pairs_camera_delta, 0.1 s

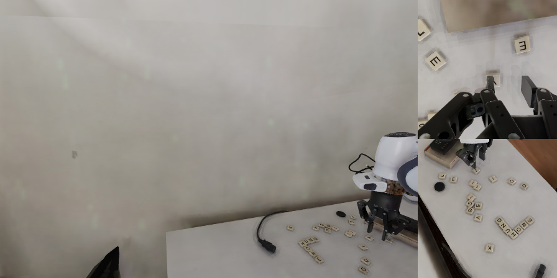R 567 317 685, 4 96 28, 48 23 -85, 38. Camera 545, 0 -95 -30

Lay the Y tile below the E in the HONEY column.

position x=-9 y=+11 z=+16 rotation rx=+1.0 ry=-2.5 rz=+1.4 grip=+1
